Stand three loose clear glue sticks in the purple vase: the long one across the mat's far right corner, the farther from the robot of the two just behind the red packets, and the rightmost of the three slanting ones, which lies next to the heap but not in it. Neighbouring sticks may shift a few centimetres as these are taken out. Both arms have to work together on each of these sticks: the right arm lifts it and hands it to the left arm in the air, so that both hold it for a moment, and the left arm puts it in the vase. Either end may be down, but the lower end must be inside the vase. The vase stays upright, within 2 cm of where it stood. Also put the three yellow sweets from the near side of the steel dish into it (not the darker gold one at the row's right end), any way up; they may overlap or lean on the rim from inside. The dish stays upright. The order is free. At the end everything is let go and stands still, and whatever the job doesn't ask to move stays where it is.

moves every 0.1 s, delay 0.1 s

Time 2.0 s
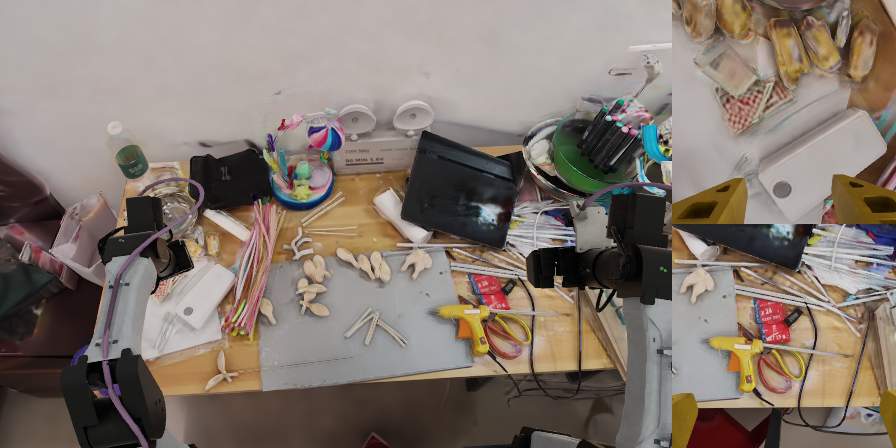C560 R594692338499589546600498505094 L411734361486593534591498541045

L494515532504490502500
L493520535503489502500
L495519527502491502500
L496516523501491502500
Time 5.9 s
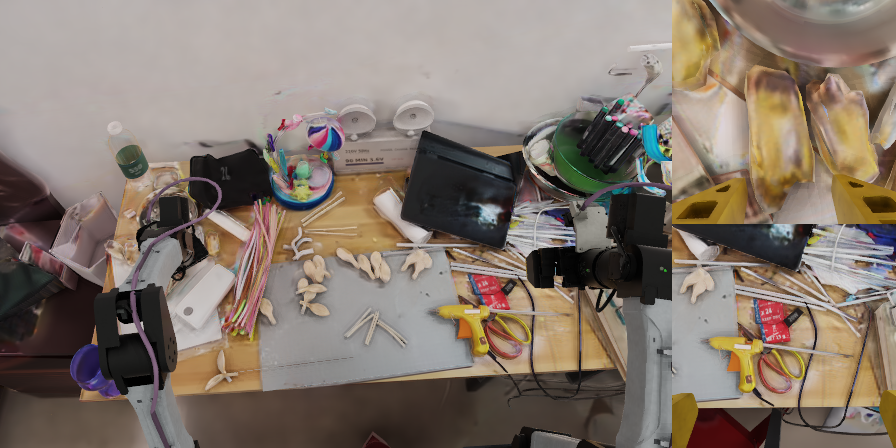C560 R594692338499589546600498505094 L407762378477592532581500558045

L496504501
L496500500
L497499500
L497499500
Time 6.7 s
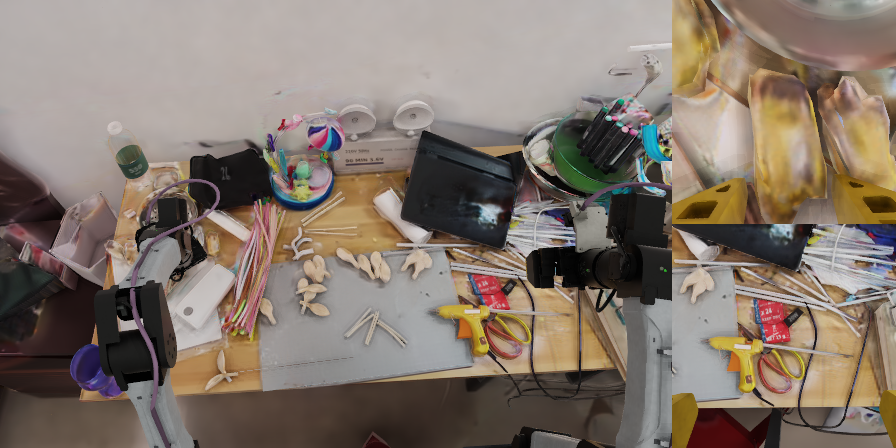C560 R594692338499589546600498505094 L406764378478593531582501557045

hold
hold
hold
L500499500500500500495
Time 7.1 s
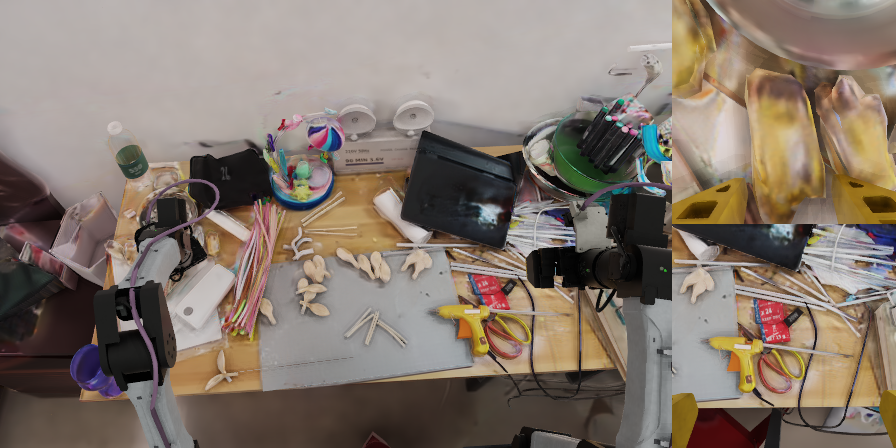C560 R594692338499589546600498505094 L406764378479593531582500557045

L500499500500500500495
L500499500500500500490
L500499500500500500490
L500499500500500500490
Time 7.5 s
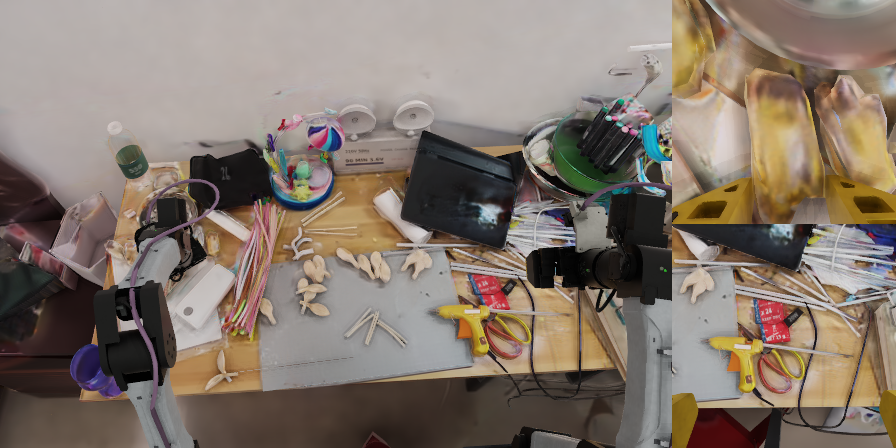C560 R594692338499589546600498505094 L406764378479593531582500557037

L500499500500500500490
L500499500500500500490
L500499500500500500490
L500499500500500500490
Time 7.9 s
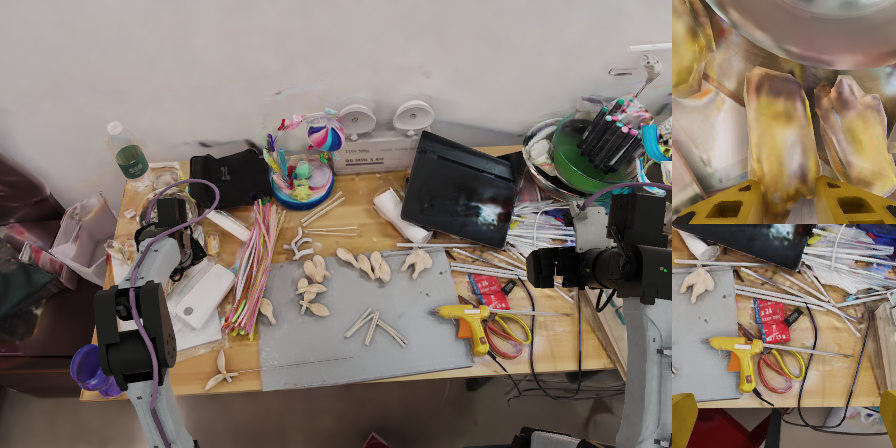C560 R594692338499589546600498505094 L406764378479593531582500557025

L500499500500500500495
L500499500500500500495
L500499500500500500495
L500499500500500500505
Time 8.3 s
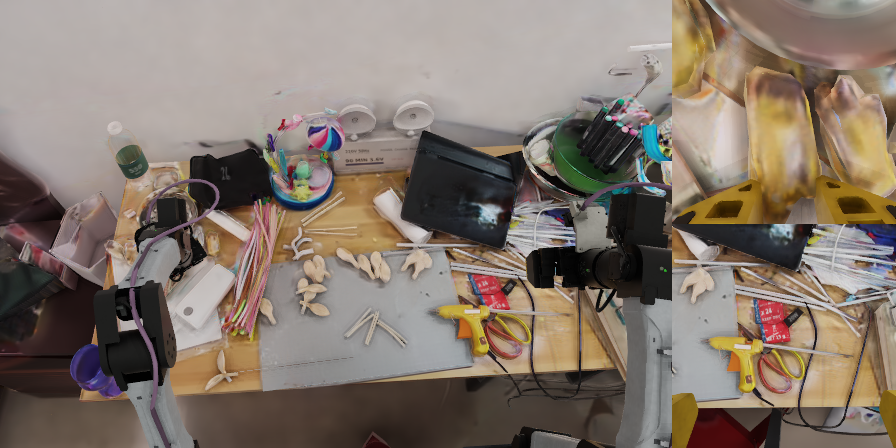C560 R594692338499589546600498505094 L406764378479593531582500557025

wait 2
L500496498
L501493497
L501478496501502500500
L501463496503504501500
L499449503505507501500
L497442510507508502500
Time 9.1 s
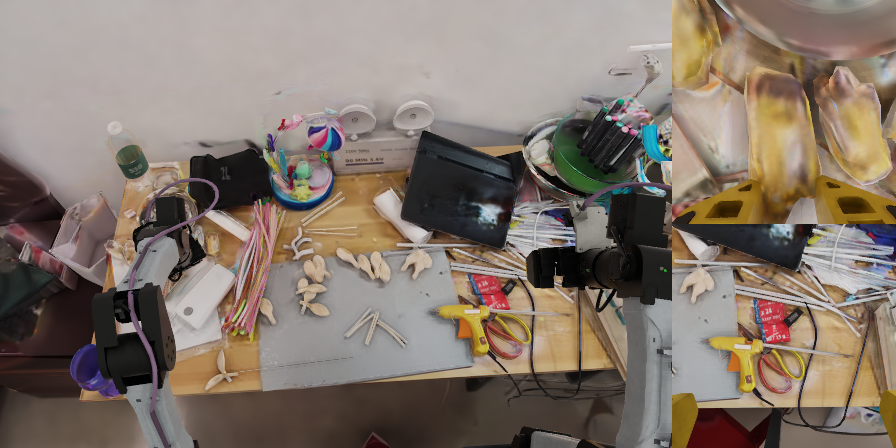C560 R594692338499589546600498505094 L407760377480593531584500555025

L492456524506509502500
L490475530504509502500
L492493522501507501500
L492512523498507500500
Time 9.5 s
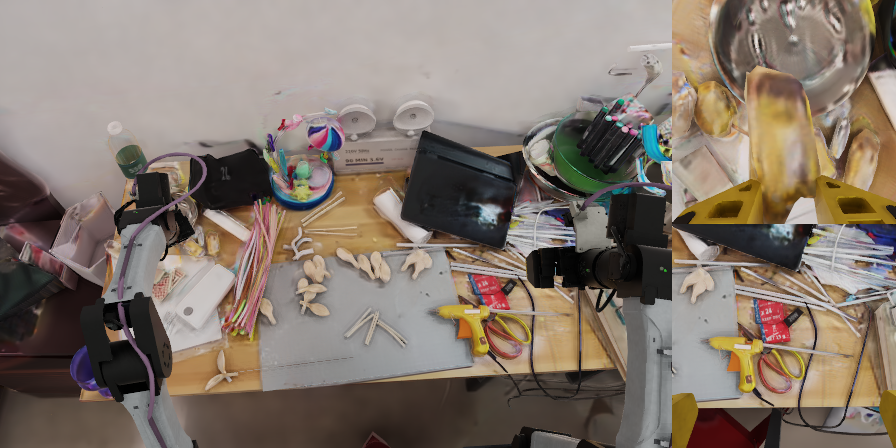C560 R594692338499589546600498505094 L404742387480588544588496548025

L492521524495507500500
L494518523497506500500
L492513526499506500500
L491510528499507500500
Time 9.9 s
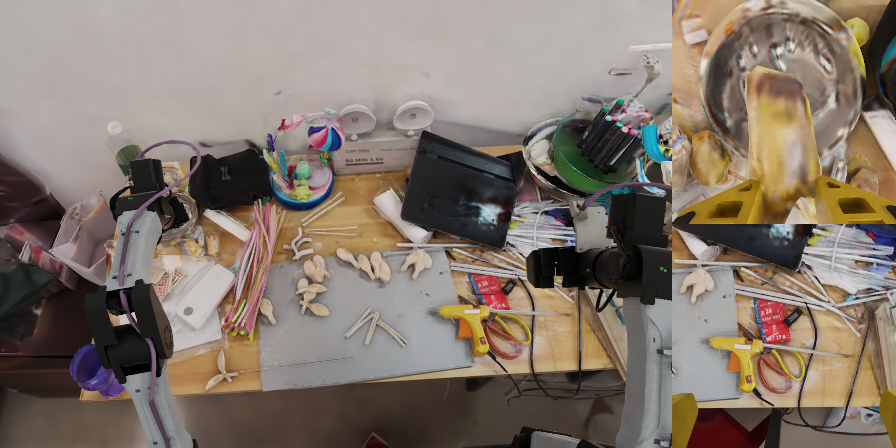C560 R594692338499589546600498505094 L401744395481587545590497543025

L492509526500506500500
L492520524498506500500
L495530519495506500500
L497528516495505500500
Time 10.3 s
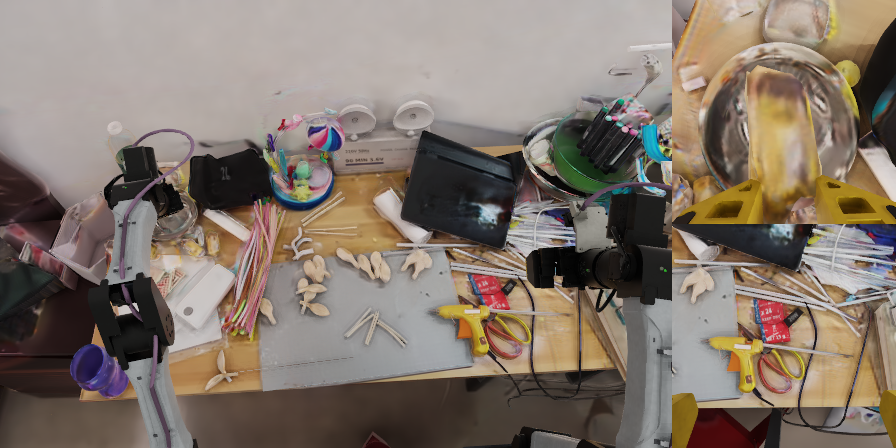C560 R594692338499589546600498505094 L397743405483585549592497539025

L499535506492503499500
L501536497490502498500
L501535497491501498500
L501530496493501498500
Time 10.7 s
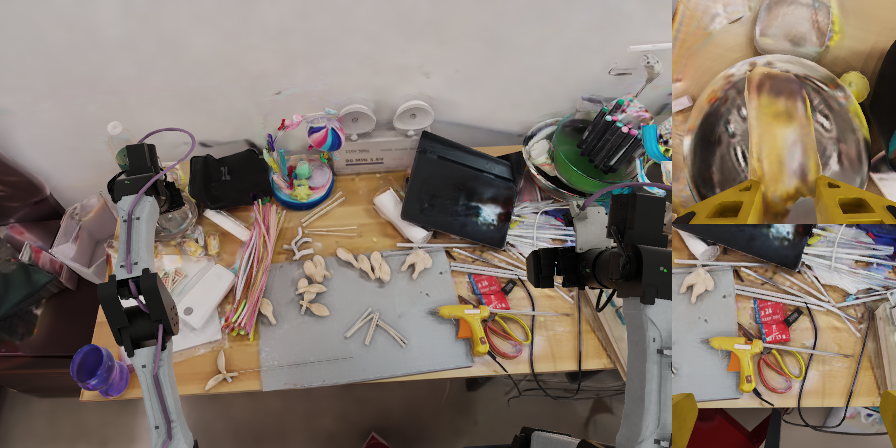C560 R594692338499589546600498505094 L396749409484587546593498536025

L501529494493500498500
L501526496494500498500
L500526497495500499500
L500527497495500499500
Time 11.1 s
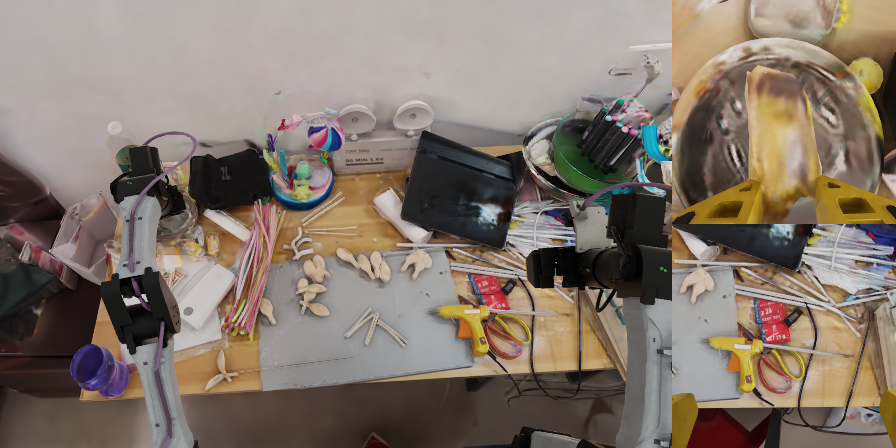C560 R594692338499589546600498505094 L396753408485589543593499536025

L500526496495500499500
L501527496495500498500
L501528496494500498500
L501525497495500498500
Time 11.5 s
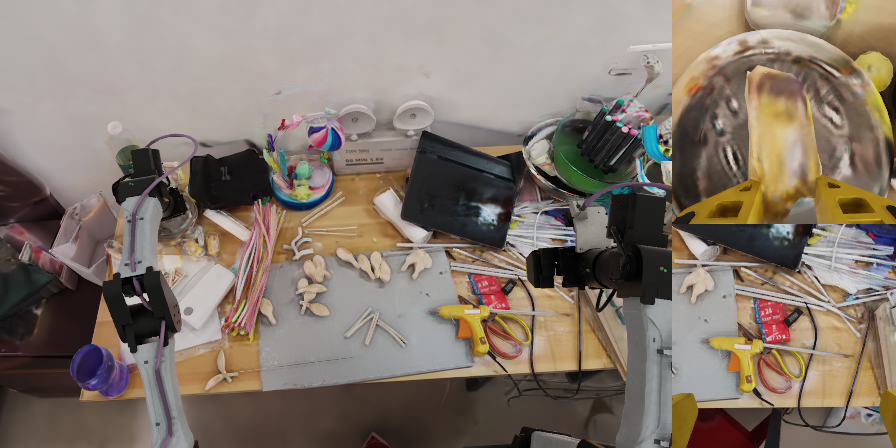C560 R594692338499589546600498505094 L396756408485590541593499536025

L500521497496500499500
L500517497496500499500
L500515497497500499500
L500515497497500499500
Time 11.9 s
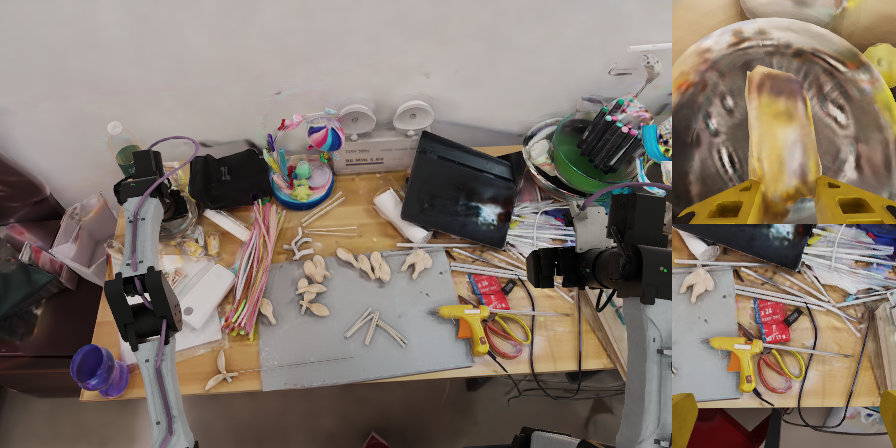C560 R594692338499589546600498505094 L396758408486591539593499536025

L500516497497500499500
L500516497497500499500
L501514497
L501509498
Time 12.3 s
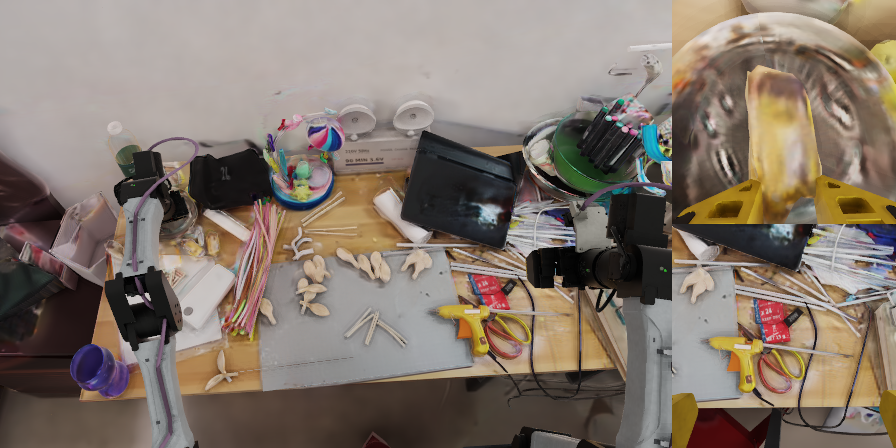C560 R594692338499589546600498505094 L396759408486591539593499536025

L501503499
hold
hold
L500498501
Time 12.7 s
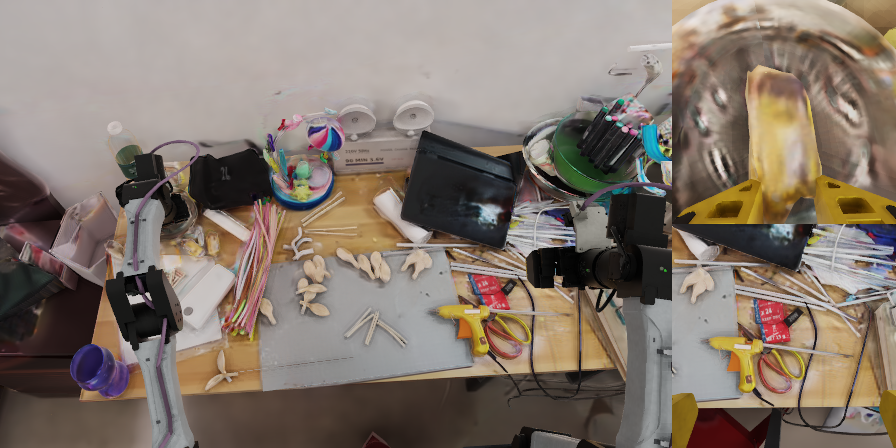C560 R594692338499589546600498505094 L396762407487592537593499536025

L500498501
L500498501
L500498501501500500514
L500496502501500500514
L500495502501500501510
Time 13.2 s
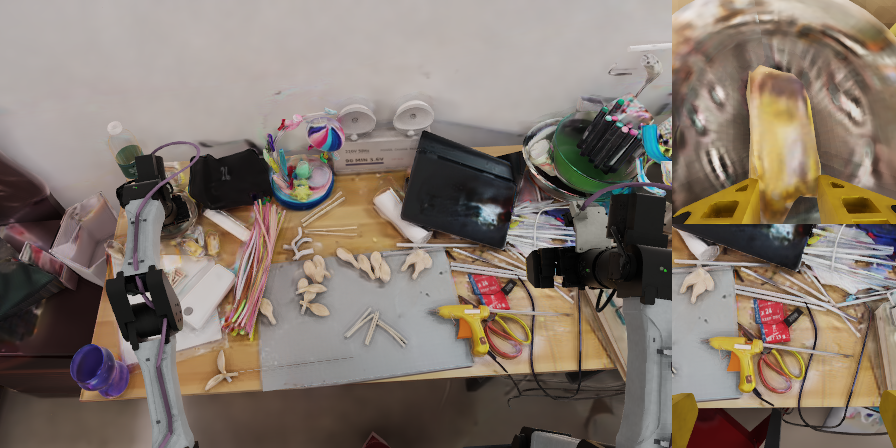C560 R594692338499589546600498505094 L396763407487592536593499536028

L500495502
L500495502
L501495502
L503480496
L505466490
L509456482501499500500
L513446476501497500500
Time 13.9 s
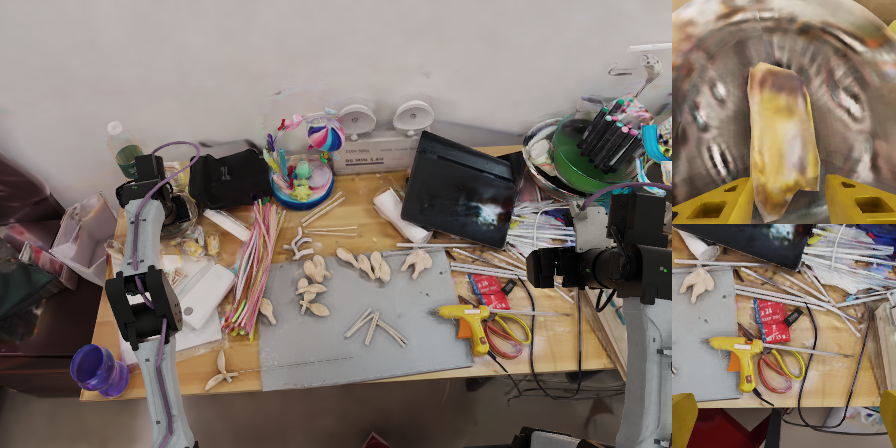C560 R594692338499589546600498505094 L397762406487593535593499536038

L518450473502490500500
L523462473501483500500
L527477470500477500500
L528486470499474501500
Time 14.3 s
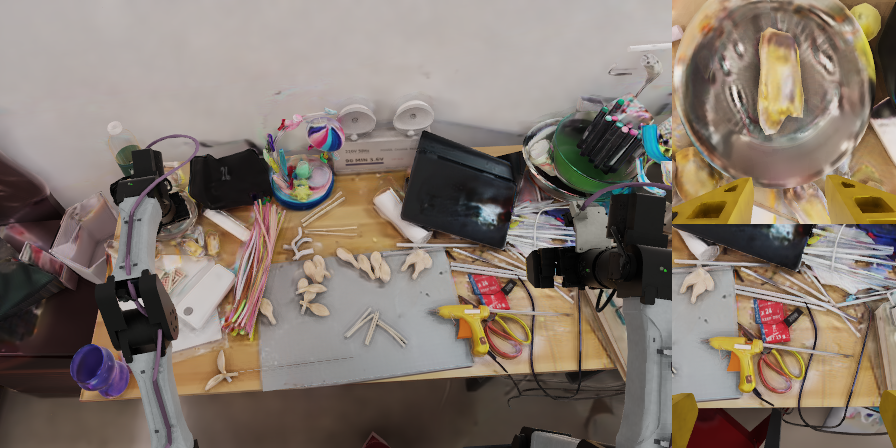C560 R594692338499589546600498505094 L402749398485592535590498543038

L525491468499472501500
L520489471501471502500
L510488477502477502500
L506492481502483503500
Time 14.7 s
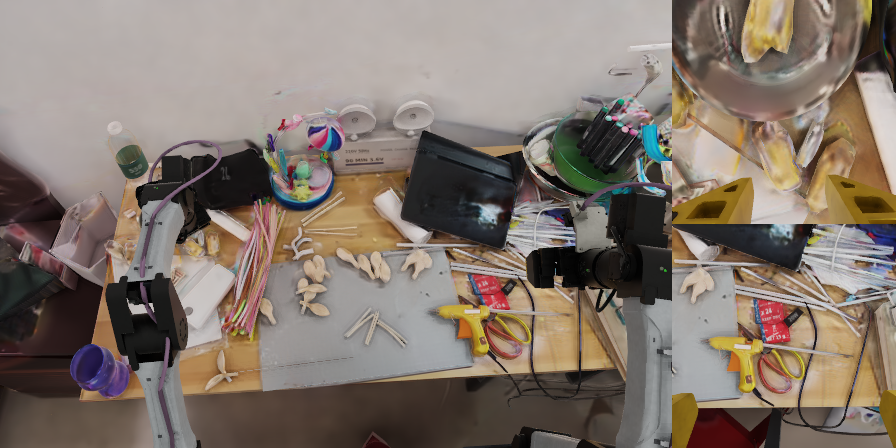C560 R594692338499589546600498505094 L412749390480594528580499561038

L503497483502489503500
L504501484501492503500
L505500487502495503500
L505496491503496503500
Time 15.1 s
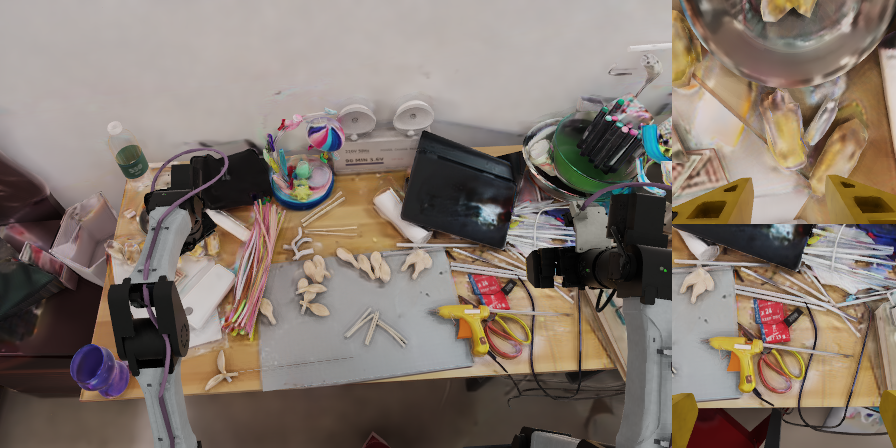C560 R594692338499589546600498505094 L414751385477594525573500568038

L504493493504497503500
L503492494504497503500
L503493493503497503500
L503494492503497503500
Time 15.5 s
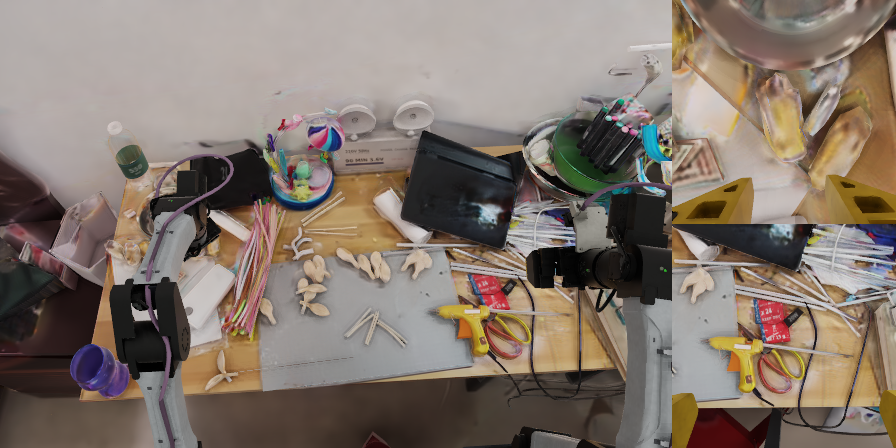C560 R594692338499589546600498505094 L415753383477594525573500569038

L502494493502497503500
L500492495502497503500
L499490497503497503500
L498490496502498503500
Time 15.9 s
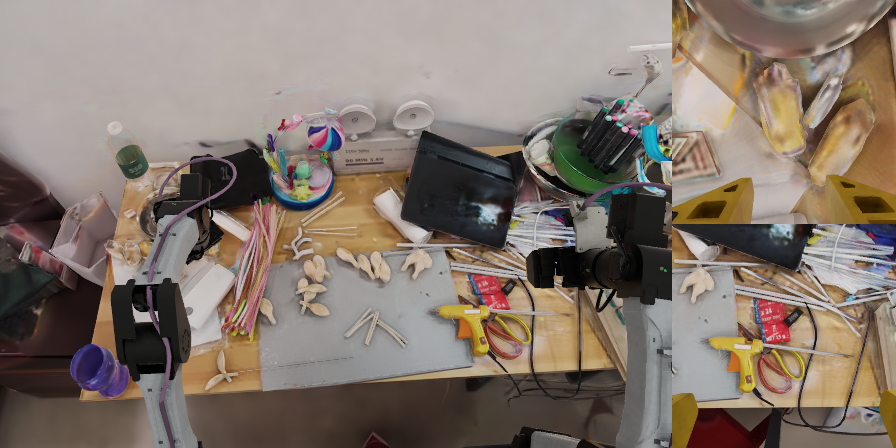C560 R594692338499589546600498505094 L417754382477594526572499569038

L499490496502498503500
L499490495501498503500
L499490496501498503500
L499494497
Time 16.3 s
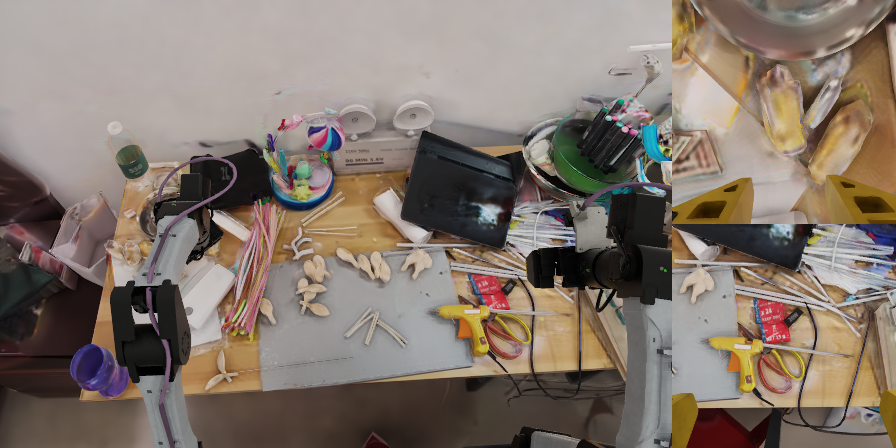C560 R594692338499589546600498505094 L416753382475593526572499570038

L499499497
L499503496
L500504496
L500503497
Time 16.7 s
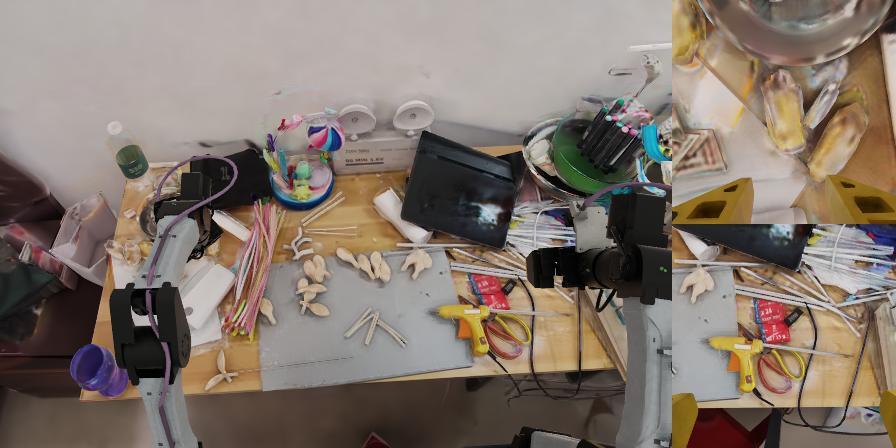C560 R594692338499589546600498505094 L416751382473592528571499571038

L500502499
hold
hold
hold
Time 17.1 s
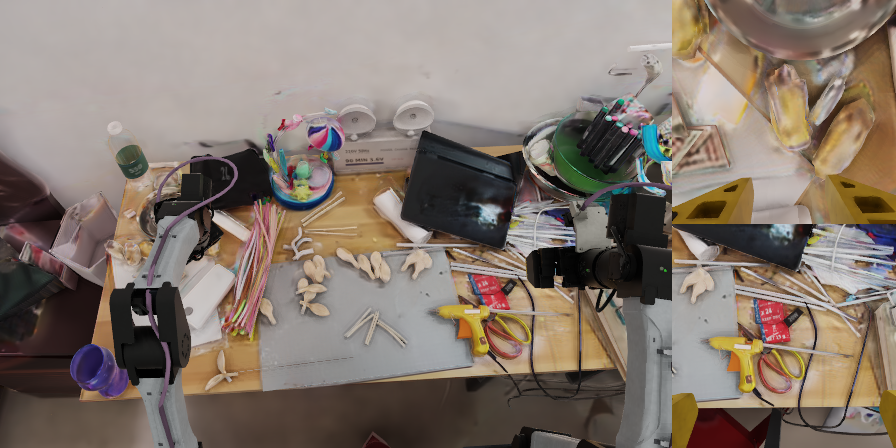C560 R594692338499589546600498505094 L416751381473593526571501571038

hold
L492510509500498499500
L485517515500495499500
L481522519500494499500
L480527517499493499500
L484523510499494499500
L488520509500496500500
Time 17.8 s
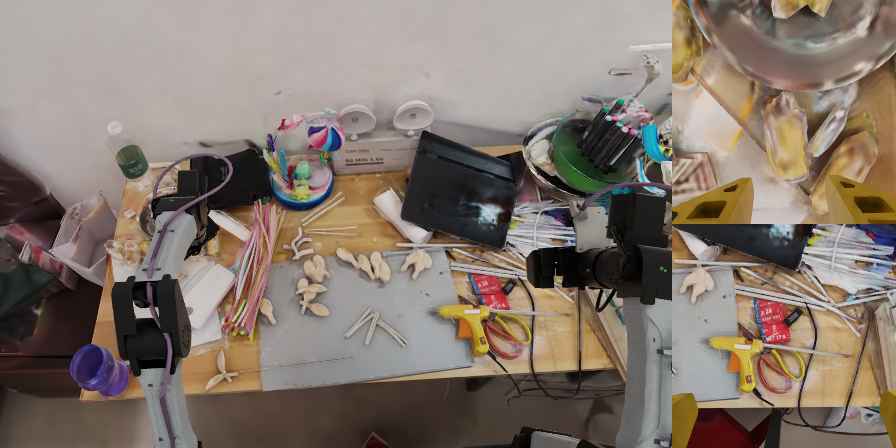C560 R594692338499589546600498505094 L412755385472593525568500573038

L491518509
L491519510
L491520510
L490518509
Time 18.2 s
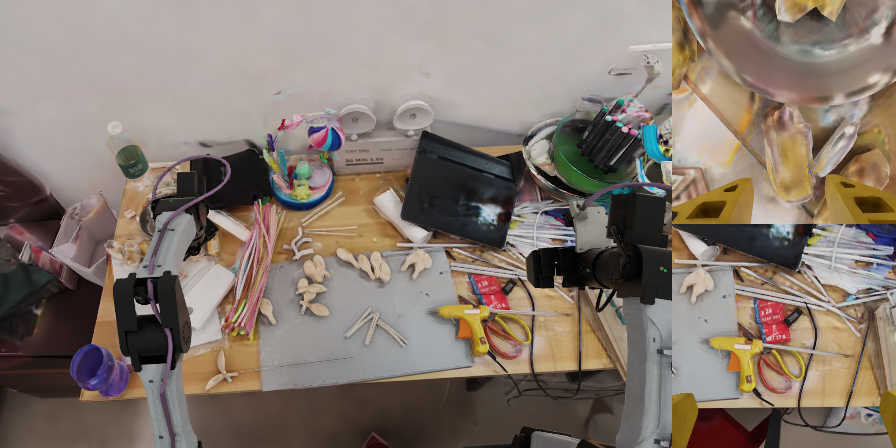C560 R594692338499589546600498505094 L411758386472593525567500574038

L490517509
L490516509
L491516509
L492515507
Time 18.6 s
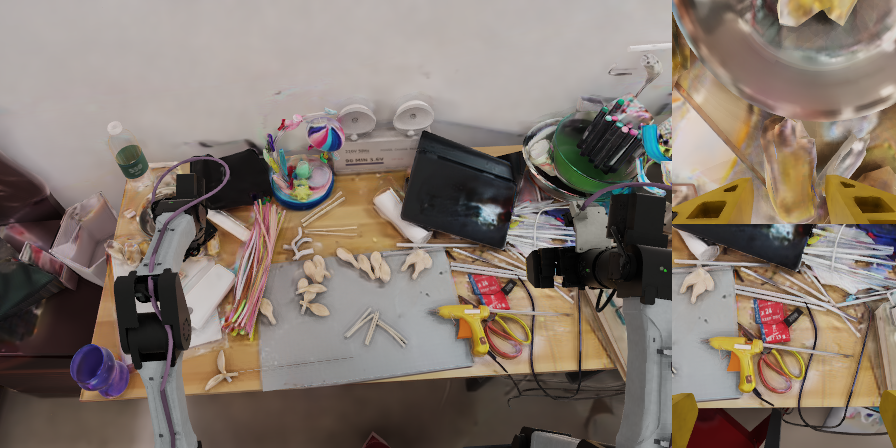C560 R594692338499589546600498505094 L410761387472593524566500575038

L493512506
L494510506
L494510505
L494510505
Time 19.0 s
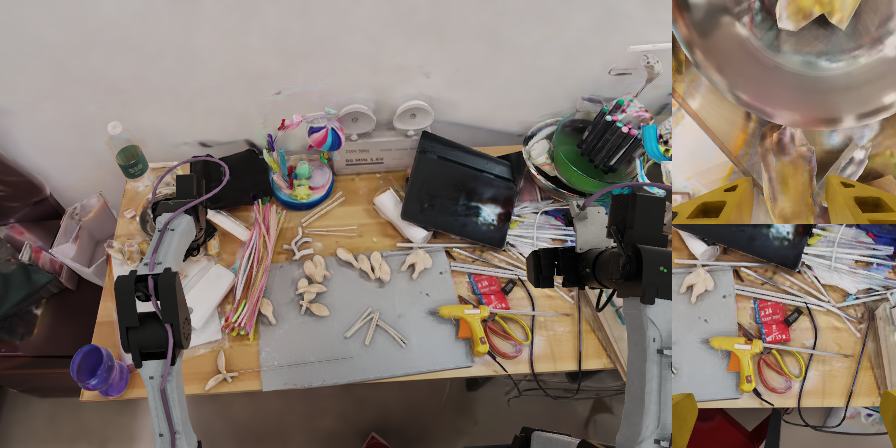C560 R594692338499589546600498505094 L410762388472593525566500575038

L494510505
L495509503
L496506502
L499503501
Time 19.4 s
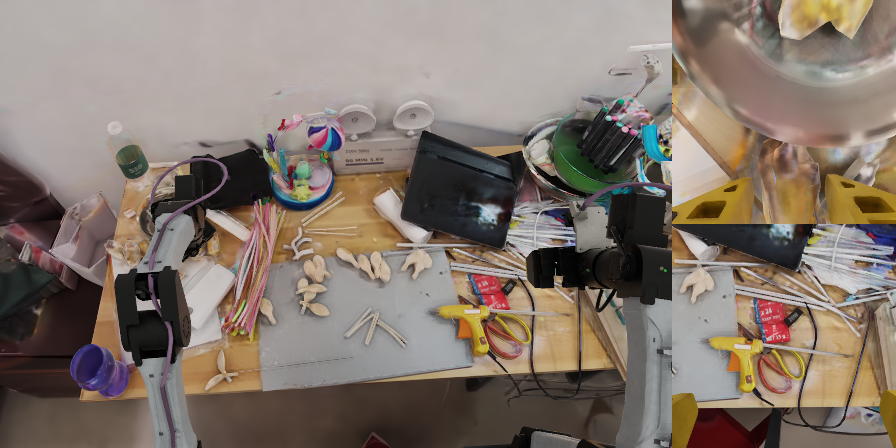C560 R594692338499589546600498505094 L408764389471592525565500576038

hold
hold
L501501499499501500495
L501501499499500500495
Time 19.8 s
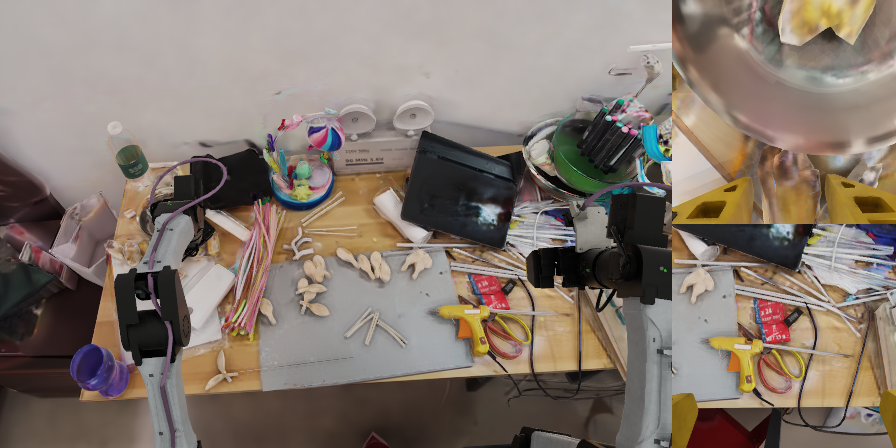C560 R594692338499589546600498505094 L408764389471592525565500576037

L501501499499500500490
L501500498499500499490
L501500498499500499490
L501500498499500499490
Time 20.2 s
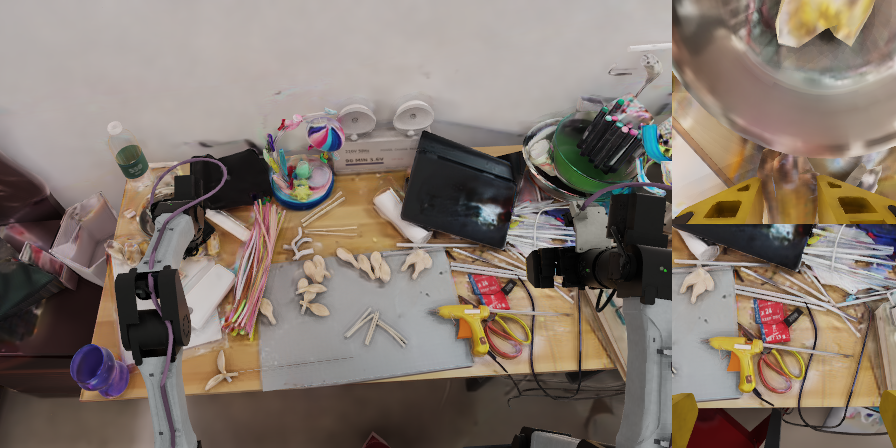C560 R594692338499589546600498505094 L408765389471592525566500575026

L501500498499500500490
L500500498500500500490
L500500499500500500495
L501500499500500500495
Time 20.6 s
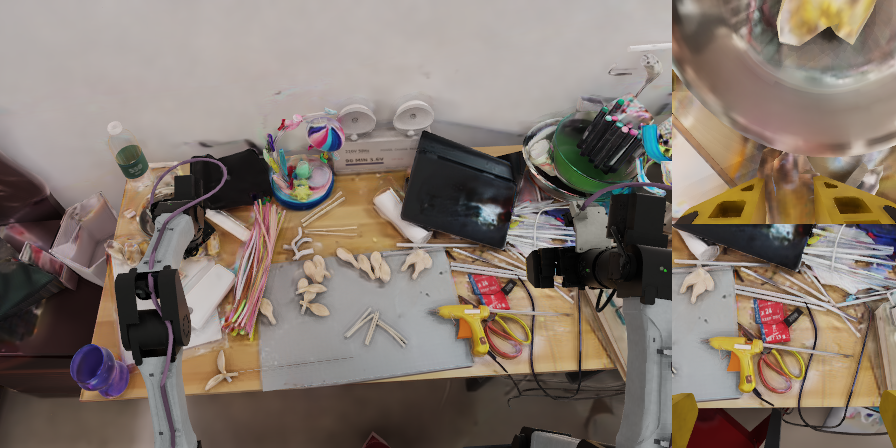C560 R594692338499589546600498505094 L408765389471592525566500575023

L501500499500500500495
L500500499500500500505
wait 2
L501497497
L501493496
L501478495502505501500
L501463494504510501500
L500449500506516503500
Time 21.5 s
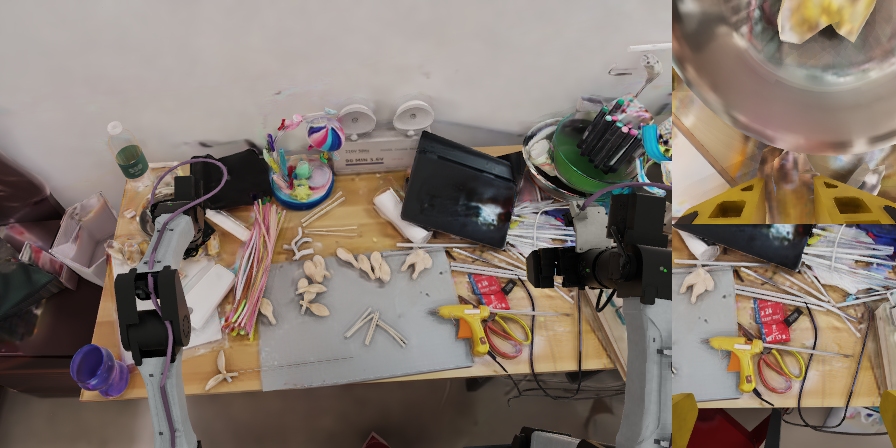C560 R594692338499589546600498505094 L408764388471593525567501574023

L498437511511520503500
L493445529513522503500
L488459540513522503500
L490473537511517502500
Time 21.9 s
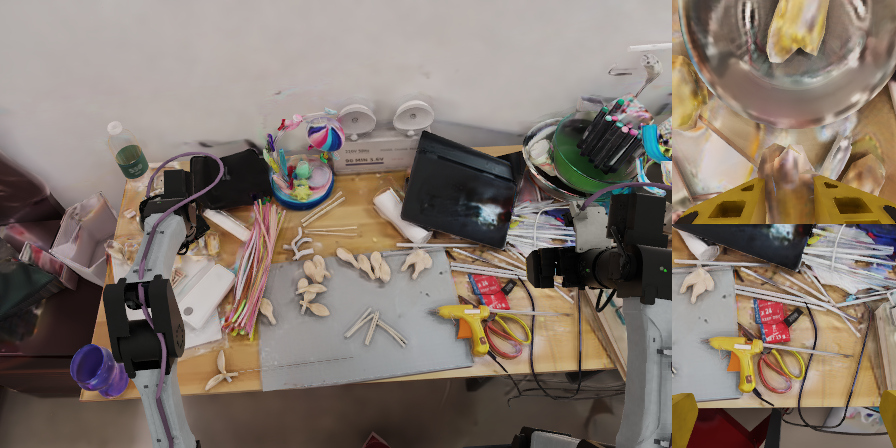C560 R594692338499589546600498505094 L408754388473591532577500564023

L490484542511517502500
L492496544508518502500
L494499539507515502500
L491497542509516502500
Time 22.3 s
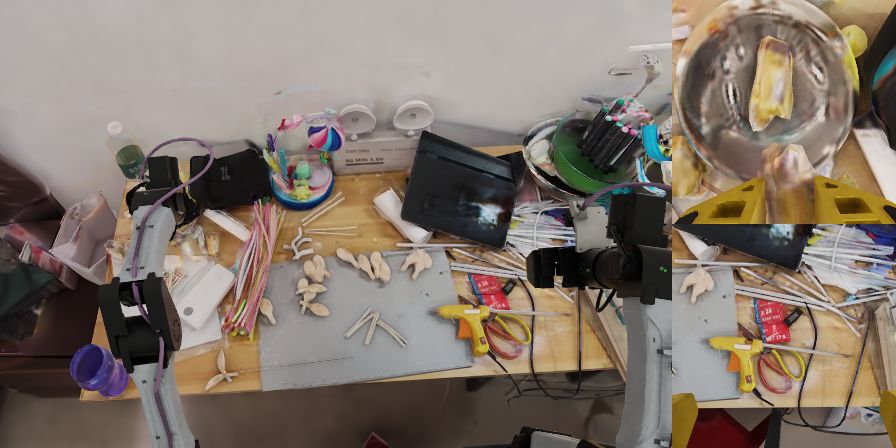C560 R594692338499589546600498505094 L403748401477587544587498549023

L491494541509517502500
L492490540510515502500
L494500532506512501500
L497509522502509500500
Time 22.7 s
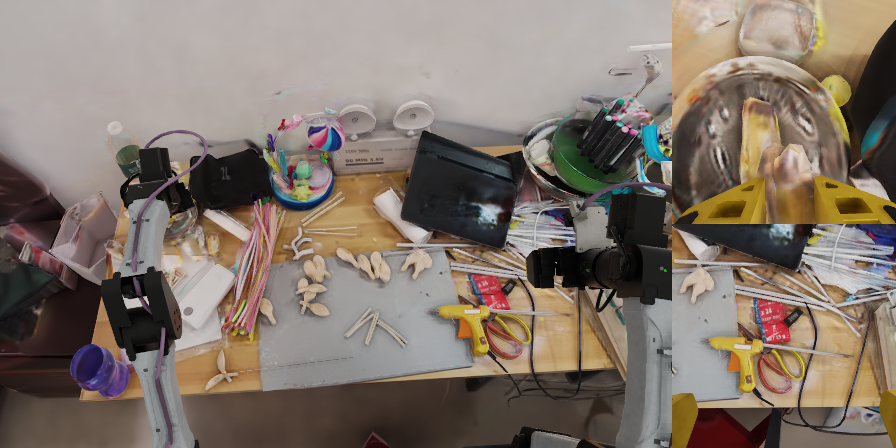C560 R594692338499589546600498505094 L400749411481584551593498537023

L499513519501508499500
L500511511500506498500
L500509505499504498500
L500505505
